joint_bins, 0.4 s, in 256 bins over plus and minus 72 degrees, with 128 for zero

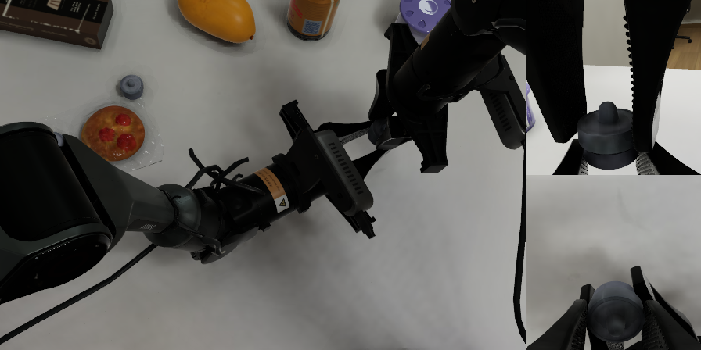R joints 11 101 -64 9 55 90, 311 -209 121, -2 15 -99, -99 -13 0, 29. L joints -59 143 -73 1 -62 5, 309 -204 95, 52 -85 -7, -86 -51 -6, 25. Camera 3 -6 708, 39 -10 -92, -1 -99 10

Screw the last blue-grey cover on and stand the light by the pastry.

128 127 127 128 131 129 43 128 128 129 128 127 128 100
